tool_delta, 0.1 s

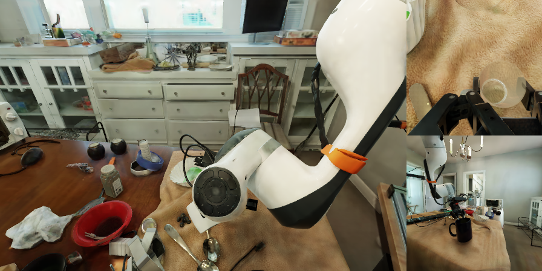R 82 470 410, 19 76 62, 96 0 -29, 49. Camera 511, -1 51 86, 100 1 0

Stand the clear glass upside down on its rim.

R517501481500466499461
